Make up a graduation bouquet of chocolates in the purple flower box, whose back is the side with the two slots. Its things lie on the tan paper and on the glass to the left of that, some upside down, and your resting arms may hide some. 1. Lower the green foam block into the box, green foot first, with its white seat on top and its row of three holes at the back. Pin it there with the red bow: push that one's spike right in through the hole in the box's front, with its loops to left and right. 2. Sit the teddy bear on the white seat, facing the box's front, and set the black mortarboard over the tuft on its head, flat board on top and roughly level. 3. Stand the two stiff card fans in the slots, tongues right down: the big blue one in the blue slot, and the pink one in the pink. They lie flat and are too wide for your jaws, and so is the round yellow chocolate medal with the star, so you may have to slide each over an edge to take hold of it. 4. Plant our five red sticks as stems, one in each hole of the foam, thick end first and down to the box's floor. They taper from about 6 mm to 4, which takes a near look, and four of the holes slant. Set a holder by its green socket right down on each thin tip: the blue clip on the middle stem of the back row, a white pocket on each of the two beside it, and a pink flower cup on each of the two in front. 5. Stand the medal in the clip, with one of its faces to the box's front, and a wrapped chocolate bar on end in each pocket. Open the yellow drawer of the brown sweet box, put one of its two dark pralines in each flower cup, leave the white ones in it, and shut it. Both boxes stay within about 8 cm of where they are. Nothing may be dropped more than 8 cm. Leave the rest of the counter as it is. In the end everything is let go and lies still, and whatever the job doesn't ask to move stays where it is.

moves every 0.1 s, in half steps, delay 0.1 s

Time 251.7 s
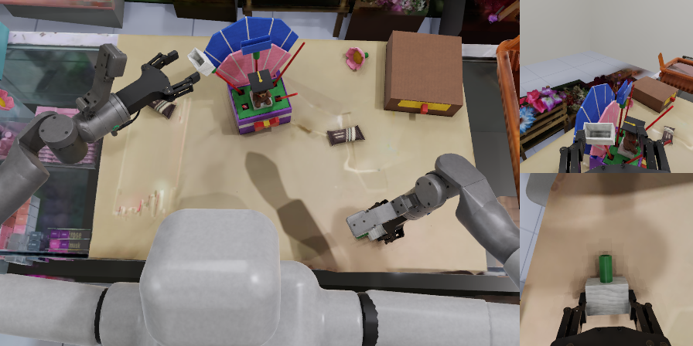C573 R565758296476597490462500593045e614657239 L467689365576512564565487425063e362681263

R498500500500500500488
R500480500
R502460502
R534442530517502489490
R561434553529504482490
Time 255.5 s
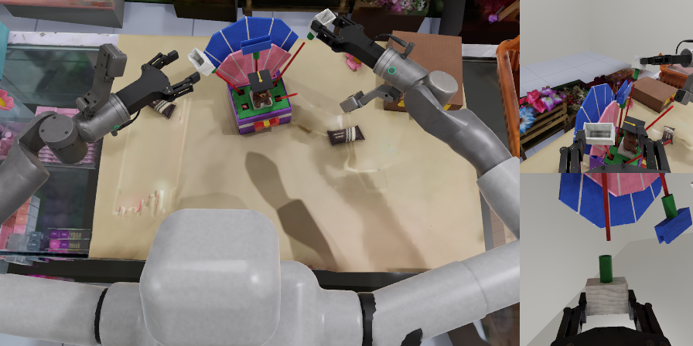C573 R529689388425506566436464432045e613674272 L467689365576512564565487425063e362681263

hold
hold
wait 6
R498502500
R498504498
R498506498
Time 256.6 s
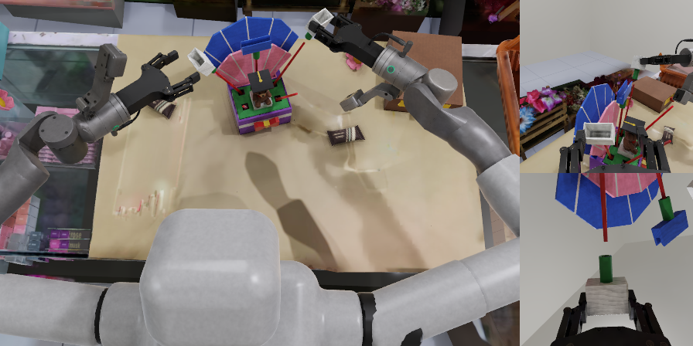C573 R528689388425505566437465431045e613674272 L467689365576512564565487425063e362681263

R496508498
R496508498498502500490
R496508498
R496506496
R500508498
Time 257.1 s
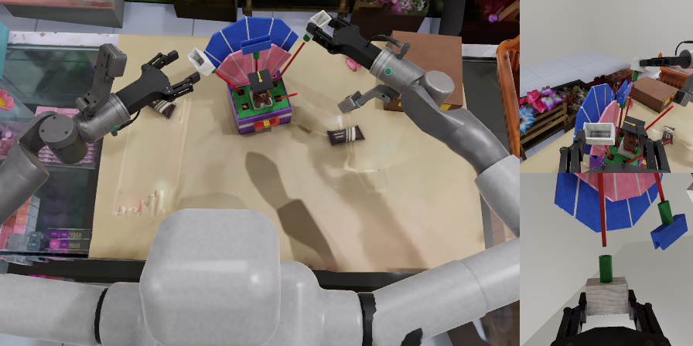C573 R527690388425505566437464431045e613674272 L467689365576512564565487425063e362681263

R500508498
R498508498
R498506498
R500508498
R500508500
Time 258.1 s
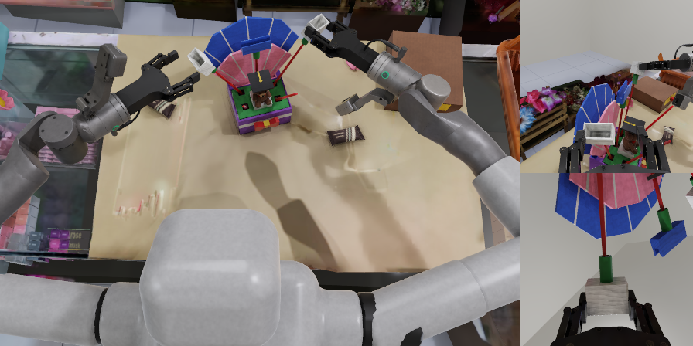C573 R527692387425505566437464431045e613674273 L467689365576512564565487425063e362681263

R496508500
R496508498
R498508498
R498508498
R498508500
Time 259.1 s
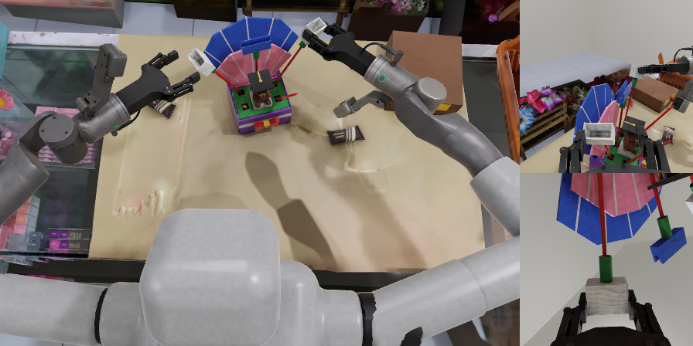C573 R526694387425505566437464431045e613675273 L467689365576512564565487425063e362681263

hold
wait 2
R496510500
R492518500
R490520497
R492516498
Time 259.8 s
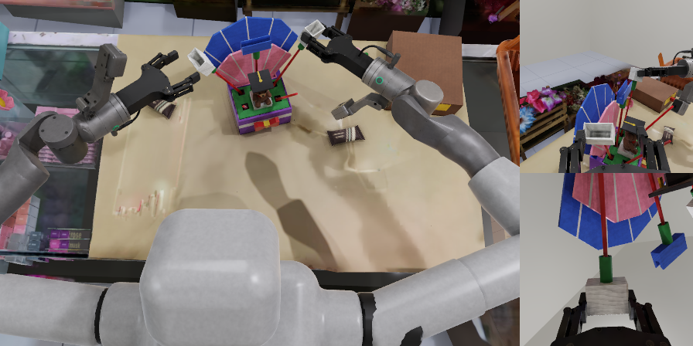C573 R525697387425505566437464432045e612675274 L467689365576512564565487425063e362681263

R496508500500500500519
R496504500500500500519
R498500500500500500515
hold
R508500492
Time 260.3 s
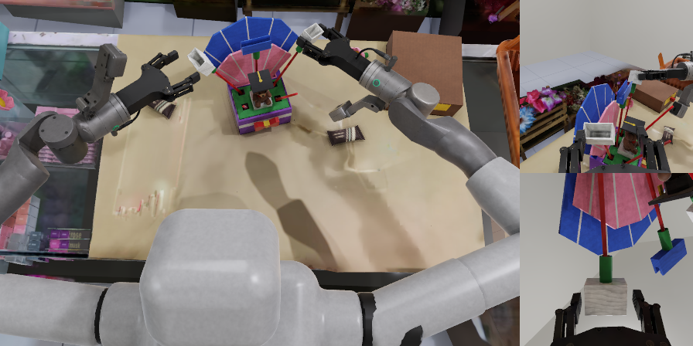C573 R524698387425505566436464432063e612676273 L467689365576512564565487425063e362681263

R517500483
R515498487
R516490495500500502500
R522484499500502504500
R530482502500504506500
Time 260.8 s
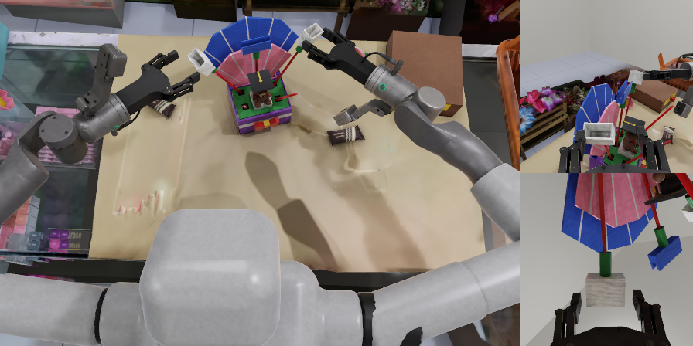C573 R528698385426505567436463432063e614676270 L467689365576512564565487425063e362681263

R530480502498502508500
R522484501498502506500
R541464524495506516460
R560444545493510526460
R573432558492512530470
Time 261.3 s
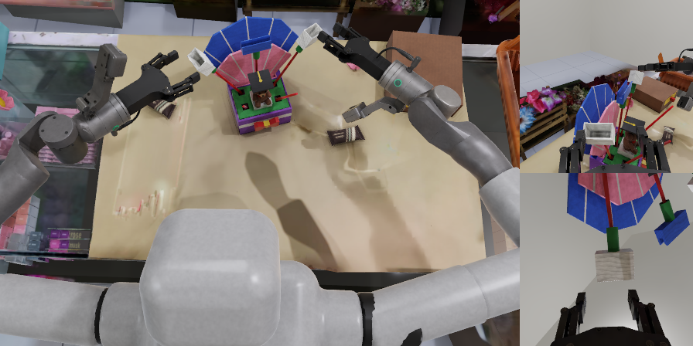C573 R538691389429499570439452437032e614676269 L467689365576512564565487425063e362681263

R569432556492512530489
R569432556492512530500
R569432554490512532500
R571432554490512532500
R571432554492512530500
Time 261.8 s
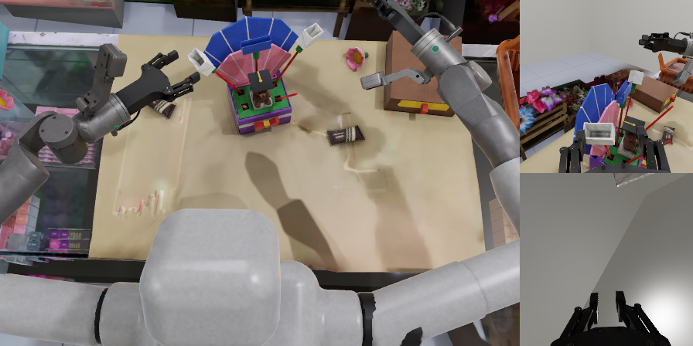C573 R555675402439487578450430449022e613675272 L467689365576512564565487425063e362681263

R542456532497506516500
R513482511
R500494500
R500494500
R500494500
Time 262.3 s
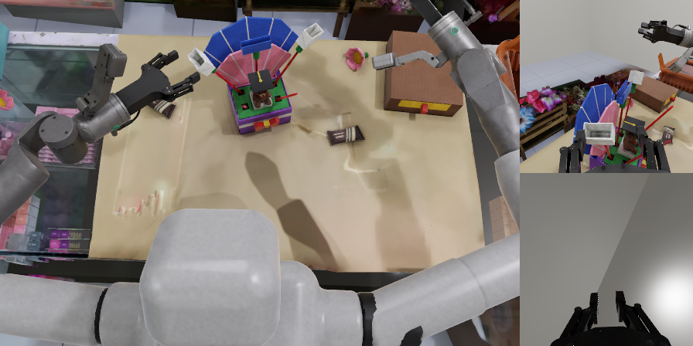C573 R560670407442484580454426451022e612675274 L467689365576512564565487425063e362681263

R500494500
R498494500
R498494500
R500494500
R500494500
R500496500
R500496500
R500496500
R500496500
R500496500
R500496500
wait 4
R498498498500500502500e500500498
R490498497500498508500e500504500
R480496495499496516500e500508504
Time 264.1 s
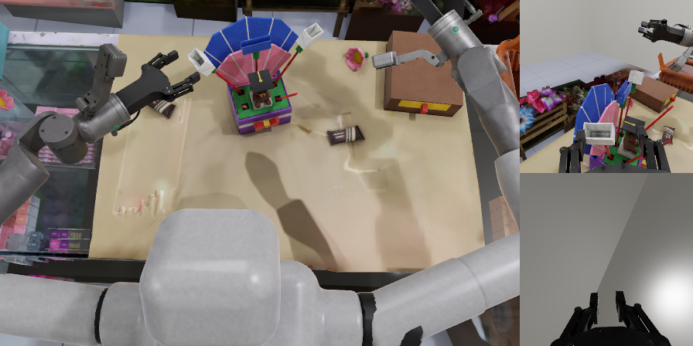C573 R560669406442482579456425451022e612675275 L467689365576512564565487425063e362681263

R472498495497494526500e498512508
R466498494496492532500e495516510
R464500494496492538500e495520512
R468502494494492546500e495526512
R472506495491494550500e493530512
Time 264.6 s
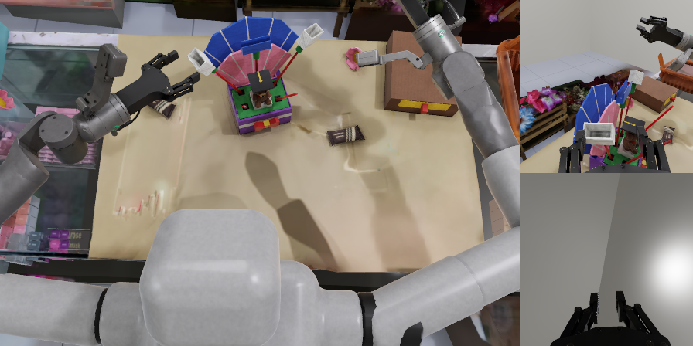C573 R553666405445466576484414451022e611679277 L467689365576512564565487425063e362681263

R482514497489496553500e493532512
R490524499487498557500e491536512
R502536504483500561500e491540512
R512550507479504563500e492544508
R520568507475508561500e490546505
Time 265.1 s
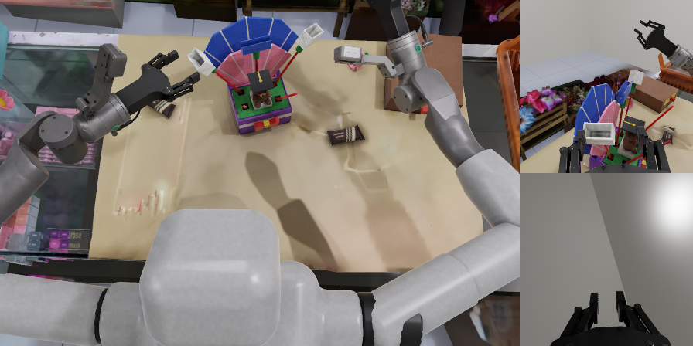C573 R554669406469451582532414461022e609688280 L467689365576512564565487425063e362681263

R524586507473510561500e490548503
R528602505469512560500e488548501
R526620501465514558500e488550497
R524632493463516554500e488550493
R519642487461516550500e488548491
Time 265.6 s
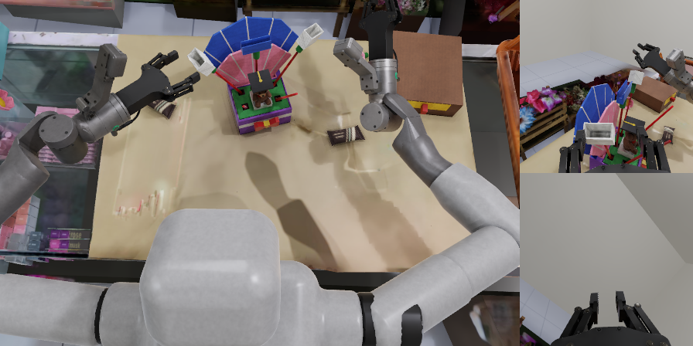C573 R562694407503468595570433475022e606699280 L467689365576512564565487425063e362681263

R515646479461516546500e489546489
R508644470462516540500e491542487
R500640462462514536500e491540485
R494628458464512532500e491536483
R490616457467510526500e493532484
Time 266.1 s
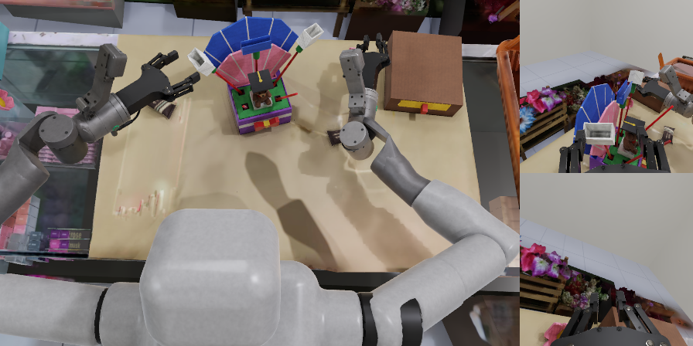C573 R566728400523505597587455482022e604709277 L467689365576512564565487425063e362681263

R488600459471508522500e493526486
R488580463475506519500e495522488
R490558469481504513500e497516490
R493534480490502507500e498510494
R495518490e498504496
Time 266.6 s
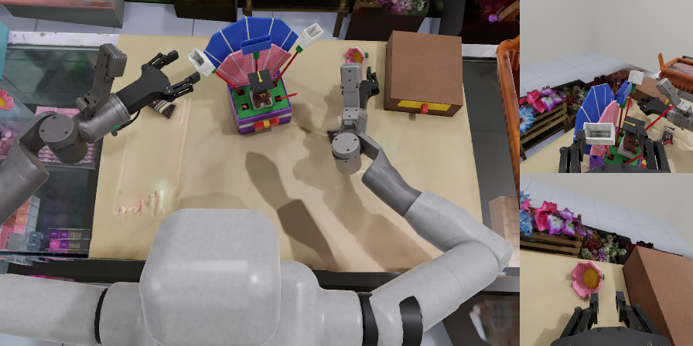C573 R564745393526526593592465484022e603714275 L467689365576512564565487425063e362681263

R496508496
R496506498
R498506498
R498506498
R500506496
R500506496
R500504498
R500504498
R500504498
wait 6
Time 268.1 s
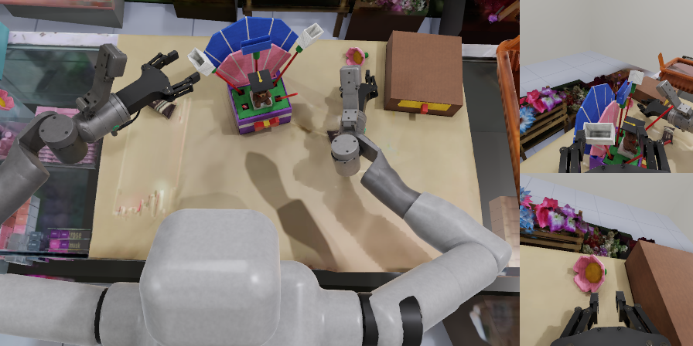C573 R564746392526527593592465485022e602714275 L467689365576512564565487425063e362681263

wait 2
R499502512
R503504522
R504502530
R506500532
R504500530
R504500530502502498500
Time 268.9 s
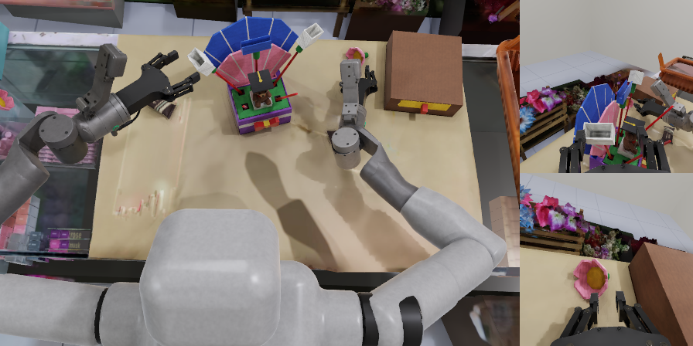C573 R564748398525527593592465485022e600715277 L467689365576512564565487425063e362681263

R506500530
R506502530
R507498522
R503498520
R503498522
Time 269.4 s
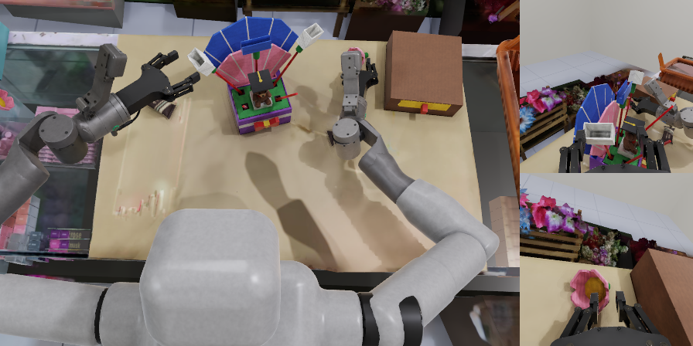C573 R566750404526527593592464485022e598716280 L467689365576512564565487425063e362681263

R505498520502500500487
R503496514502500500487
R502496508502500500483
R500494506502500500491
R500494504502500500494
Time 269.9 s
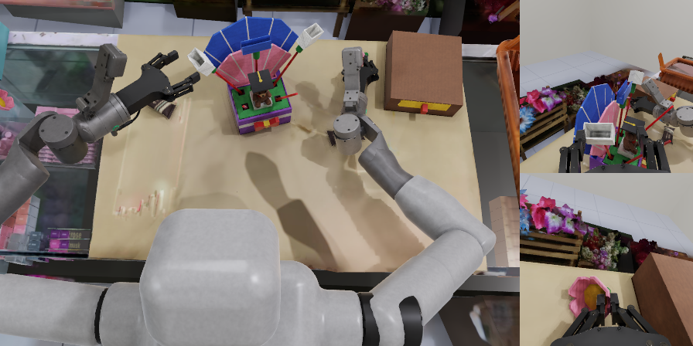C573 R566750406526527593592464484007e597715282 L467689365576512564565487425063e362681263

R500494504502500500494
R500494504502500500494
R500474504
R500454502
R524418501
R548398499
R560384497
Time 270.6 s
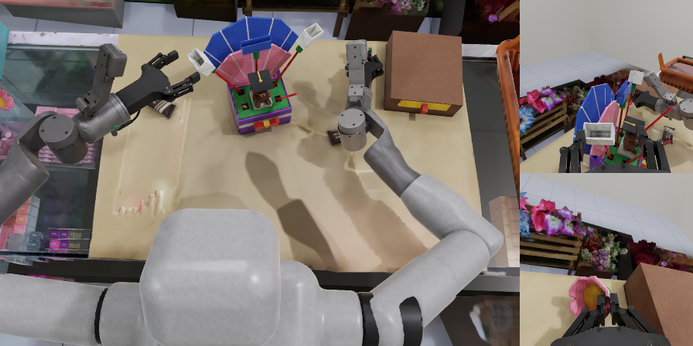C573 R571739406526528593592465485007e601711280 L467689365576512564565487425063e362681263

R560384497
R560382497
R562380495
R560380495
R560380495
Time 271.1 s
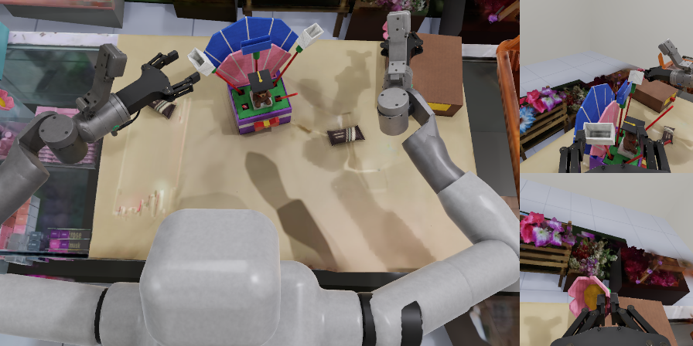C573 R585713404526528593592465485007e609700274 L467689365576512564565487425063e362681263

R536422498
R514464501
R498494502
R498496502
R500496502
R500496502
R500494500
R500494500
R500494500
R500494502
R500494502
R500496502
hold
R502496500
